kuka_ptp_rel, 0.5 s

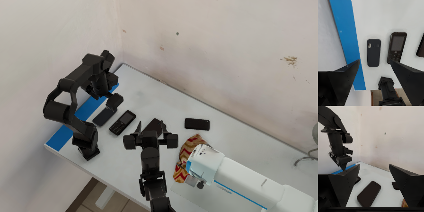R joints 61 74 17 57 10 -3, 206 78 202, 63 78 0, 78 -63 5, 72. L joints 34 73 49 -67 0 21, 156 336 97, -1 0 -100, 23 -97 -1, 74. Camera -138 -379 1133, 37 44 -82, 77 -63 0

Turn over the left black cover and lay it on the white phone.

END
